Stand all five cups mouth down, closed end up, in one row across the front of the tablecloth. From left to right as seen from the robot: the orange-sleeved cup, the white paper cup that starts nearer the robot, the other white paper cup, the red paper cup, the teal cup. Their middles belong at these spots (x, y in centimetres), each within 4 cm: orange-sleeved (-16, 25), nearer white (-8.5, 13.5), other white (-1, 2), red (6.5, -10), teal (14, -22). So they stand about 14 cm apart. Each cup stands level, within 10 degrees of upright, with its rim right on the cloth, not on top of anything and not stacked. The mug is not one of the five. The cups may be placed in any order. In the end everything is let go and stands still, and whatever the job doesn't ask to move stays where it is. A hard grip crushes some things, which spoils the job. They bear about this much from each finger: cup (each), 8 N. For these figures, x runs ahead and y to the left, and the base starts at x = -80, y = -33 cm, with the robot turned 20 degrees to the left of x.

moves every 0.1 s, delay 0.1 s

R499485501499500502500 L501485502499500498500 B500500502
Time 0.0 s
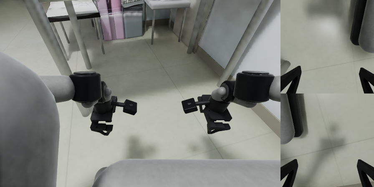C546 R561615322500600501501499600090e615526266 L469616321499600498500498400089e415526267

R497471503499500505500 L502472502498500495500
R497453508499499507500 L502454506499500493500
R498446507499499508500 L502447505498500492500
R498443507499500508500e495463478 L502444505498500491500e505463477
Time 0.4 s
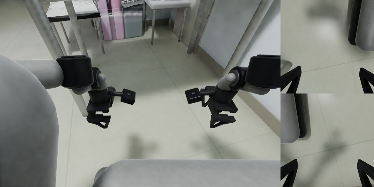C546 R560600324491600498501502600090e615519262 L470601323508600497500497400089e414519262

R498444505498500508500e493465479 L502444505498499491500e507465478
R499442508498500508500 L500443507498499492500
R498441509499499508500 L501442509499500492500
R498443508499499508500 L502444506498500491500
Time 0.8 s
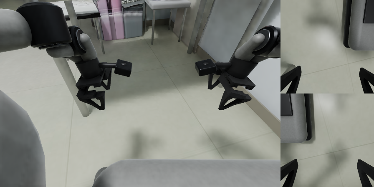C546 R559578326478598495501506600090e614509255 L472578325521598494499494400089e416508255

R498444506498500509500 L502445506498499491500
R498444506498500509500 L502445506498499491500
R498444506499499508500 L503444506498500491500
R496444505499499508500 L503444506498500491500
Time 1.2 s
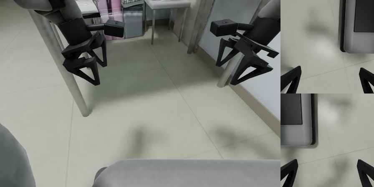C546 R558559328468594492501509600090e613504251 L472559327531595492499492400089e417504252

R495443505498499509500 L505444506498500491500
R494443506498499509500 L508444505497501491500
R494444505498499509500 L508444505497501490500
R494444504498499509500e491489509 L507444505498501490500e509490509
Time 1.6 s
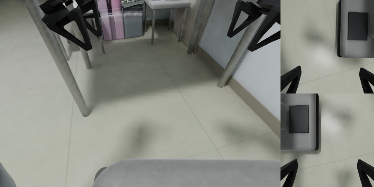C546 R558537330456589490500512599090e611501252 L473536330543590490499489401089e419500252

R494443504498499509500e473470497 L506445505498501490500e526471497
R494442504498498508500 L508443504498501491500
R491434504503499508500e447435484 L511435504502500491500e551437485
R492440503503497503500e460440489 L510444502503503496500e537443491
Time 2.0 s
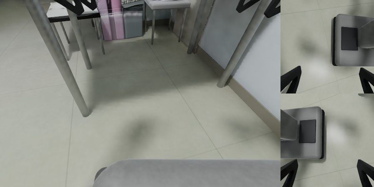C546 R562518331441580485501519598090e605488250 L477516333558580486499483401089e432487252

R497447507504496501500e477453497 L505452506502504498500e521455500
R498458510503498503500 L501463510501502496500
R503476507497497502500 L498479508497503498500
R506472511500499504500 L495472511500501495500
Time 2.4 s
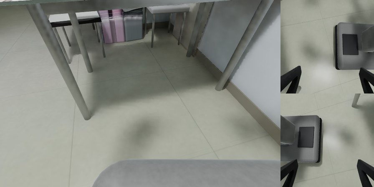C546 R557513335439579490500513599090e593484250 L475513337559579487495488401089e434484254

R505477508499498503500 L495476508496502496500
R504483504497497501500 L497485504496502498500
R503474508499498504500 L497475509499502496500
R504476508498497503500 L497476508498503497500
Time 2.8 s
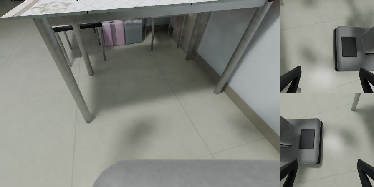C546 R560518339436576487497514599090e596487255 L472518339563576487496486401089e435487255

R506466513502500505500e511480512 L494467513501500495500
R504476508500498503500 L495475509499501496500
R506487504496498501500 L496484504497503498500e491479509
R509482509498500503500 L495476509499501496500e489481511
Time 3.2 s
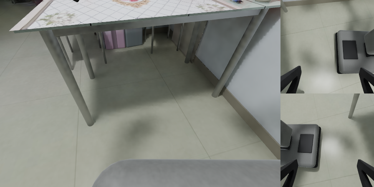C546 R561516343432572488496513599090e598486258 L469516344567573486493488401089e432486260

R505479508499499503500 L495479508498501497500
R503482504498497501500 L494488503496502499500
R503474508500498503500 L492478508499500496500
R503477508500498503500 L493480508499500497500
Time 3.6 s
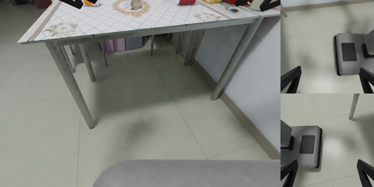C546 R563522346429569486495515599090e600491262 L468521347570570485492487401089e430491263

R503483504498496501500e507479509 L496485504497502499500
R503475508500499503500e509481510 L497474509500501496500e493480510
R504478508499499503500 L498477508499501496500
R507486504497498501500 L496488502496503498500
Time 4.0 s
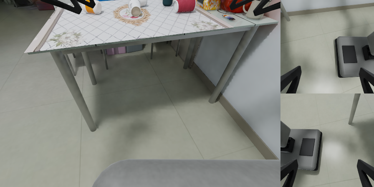C546 R564523349426566486493513599090e602494264 L466522350573567486492489401089e428494265

R508478509500500503500 L493481507498500497500
R505479508500499503500 L495482507499501497500
R504484504497496501500 L496484504498503498500
R502474508500499503500 L497474509500500496500
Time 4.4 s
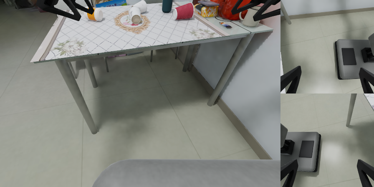C546 R570531353425564486493514599090e606500268 L467531353575565486492487401089e430499269

R502477508500499503500 L497478509499500496500
R502483504500497501500e505480508 L499484504499502498500e495481509
R501492500497495500500e505481508 L501492500497505500500e495481508
R504479507500499503500 L497480507499501497500
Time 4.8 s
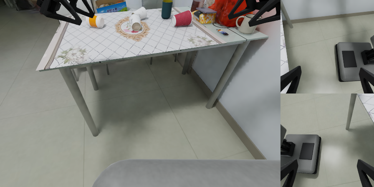C546 R567535354423561485491514599090e604501270 L463534355577562483489487401089e425501272

R505479508500500503500 L496479508500500497500
R502484504500498501500 L498485504499502498500
R500491500497495501500 L502492500497505499500
R502476508501499504500 L499478508500500496500
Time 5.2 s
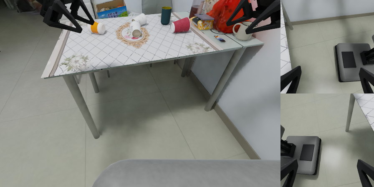C546 R571541357421560485492514599090e606506273 L462540358578560484490487401089e426505274

R502478508500500503500 L498478508500500496500
R502483504500498501500 L499484505500502498500e497482508
R499492500499496500500 L502492501497505499500
R499495501497495500500 L501499499496505500500
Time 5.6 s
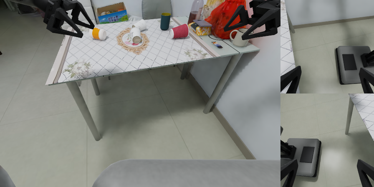C546 R569548361419557484490514598090e604510278 L458546362580558484490488401089e422510278

R499495503501499500500 L502498502500501500500
R498493506505502500500 L505497504504498500500
R497495509508505499500 L504499507507494501500
R498498507508506499500 L502501505507494501500
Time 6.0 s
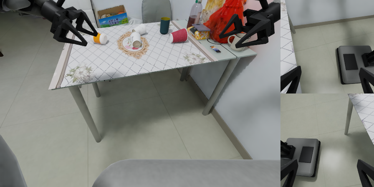C545 R567552360419558488493510599090e603511275 L457552360580559488492491401089e420511275

R498499506507506499500 L501497505507495500500
R499497503505503499500 L501496503504497499500
R498496503505502499500 L502499502503497500500
R498497505506503499500 L503500504505496500500
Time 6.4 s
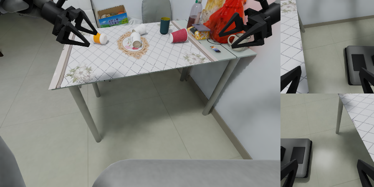C545 R567552361420559497499503600090e604510272 L457551362580560497498498400089e419510273

R497498506507504499500 L503499504506496500500
R498497505506504500500 L502497504505496500500
R498497502504502500500 L502498501503498500500
R499497500 L502498500
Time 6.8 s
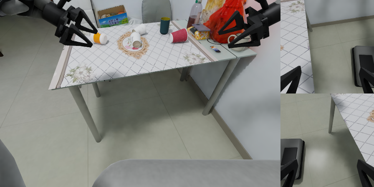C545 R566552363420560507505496600090e605510270 L458551364579561506504506400089e418510271

R499498500
R499497500
R499497500
R499498500
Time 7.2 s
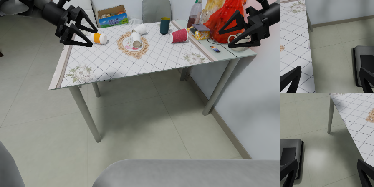C545 R566552363420560507505495600090e605509269 L458551364579561506504506400089e418510270

hold
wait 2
B505499501
B510498502
B514496503
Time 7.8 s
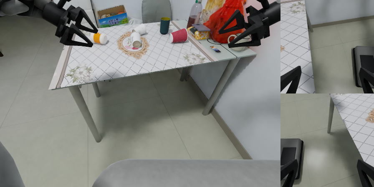C545 R566552364420560507505495600090e605509270 L458551364579561506503506400089e418509271

B518495504
B519495504
B519495504
B519495504
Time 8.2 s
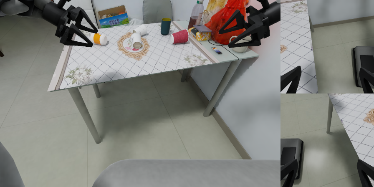C546 R569552366420560506503495600090e609509273 L461551365579560507505506400089e423509271

B518495504
B518495504
B518495504
B519495504
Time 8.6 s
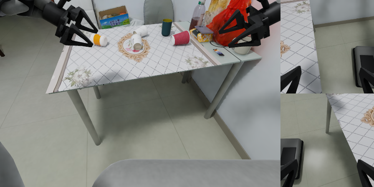C546 R569551364420560507505495600090e608509270 L461551364579560506504506400089e421509271

B519495504
B519494504
B519494504
B519494504
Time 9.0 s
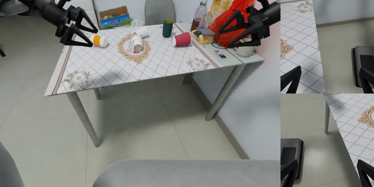C546 R575556367420560507504495600090e614513273 L467555367579560507504506400089e427514273

B519495504
B519495504
B519495504
B518495504
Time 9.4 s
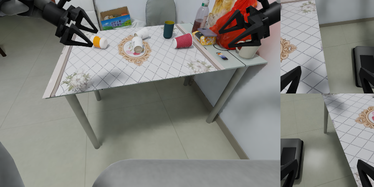C546 R569552366420560507505495600090e607510272 L461552367579560506503506400089e421510273

B518495504
B518495504
B519495504
B519495504
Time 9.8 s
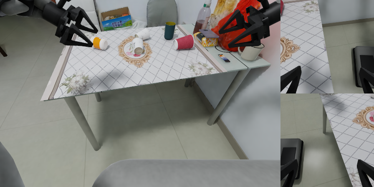C546 R569552365420560507504495600090e608510271 L461552365579560507504506400089e422510271

B519495504
B519495504
B519494504
B519494504
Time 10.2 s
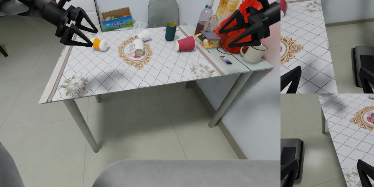C546 R572552365420560507504495600090e611510271 L464552366579560506504506400089e424510272

B519494504
B518495504
B518495504
B518495505
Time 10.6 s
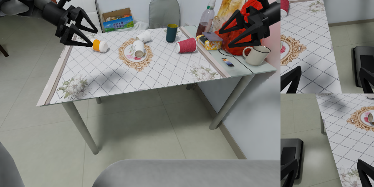C547 R570554361420560508506495600090e607511267 L462554363579560505502506400089e420512270

B519495505
B519495504
B519495504
B519495504
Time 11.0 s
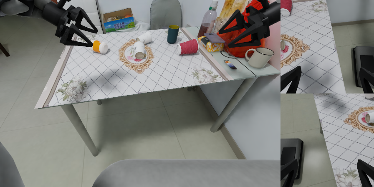C546 R573556368420560507505495600090e612514274 L465556368579560506504506400089e425514274

B518494504
B518494504
B519494504
B519495504
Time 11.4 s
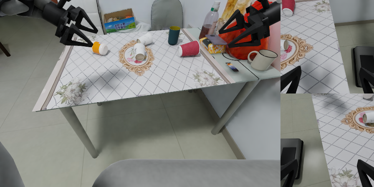C547 R570553364420560507505495600090e609511270 L462553365579560506503506400089e422511271

B519495504
B519495504
B519495504
B519495504
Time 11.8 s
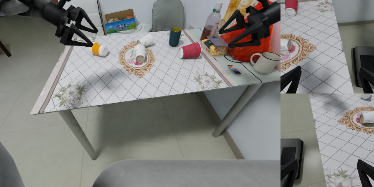C546 R570554364420560507505495600090e609511270 L462554364579560506504506400089e422512270

B519495504
B518495504
B518494504
B518494504
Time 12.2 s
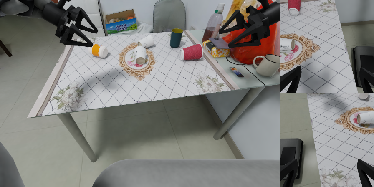C546 R569551365420560507505495600090e608508271 L461550366579560506503506400089e421509273

B519494504
B519495504
B519495504
B519495504
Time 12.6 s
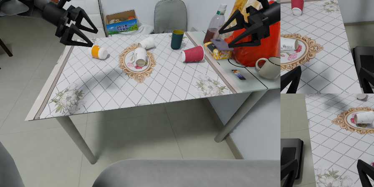C546 R570552364420560507505495600090e609509270 L462552365579560506503506400089e422510271

B518495504
B518495504
B518495504
B519494504
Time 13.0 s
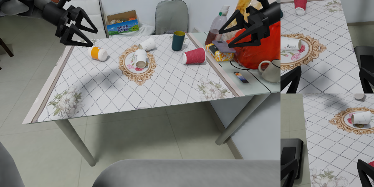C546 R569555364420560506504495600090e609513271 L461555364579560507504506400089e422513270

B519494504
B519494504
B519495504
B519495504
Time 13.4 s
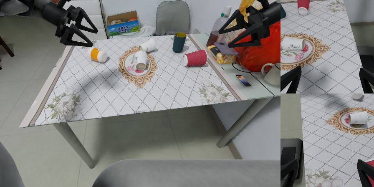C546 R571556368420560507504495600090e610514274 L463556368579560506504506400089e423514274

B519495504
B519495504
B518494504
B518494504
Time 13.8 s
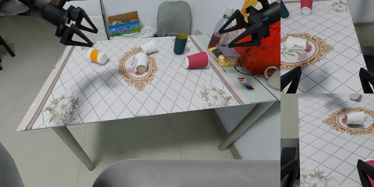C546 R571553365420560507505495600090e609511271 L463553366579560506504506400089e423511272

B518494504
B518495504
B519495504
B519495504
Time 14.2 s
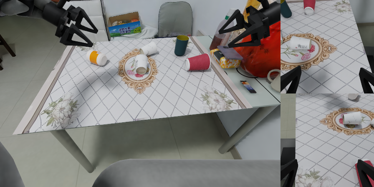C546 R573547368420560506504495600090e613505274 L465547368579560507504506400089e426505274

B519495504
B519495504
B519495504
B518494504
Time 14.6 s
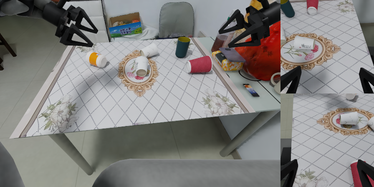C546 R570556366420560507505495600090e609514272 L462556366579560506504506400089e422514272

B518494504
B518494504
B519495504
B519495504
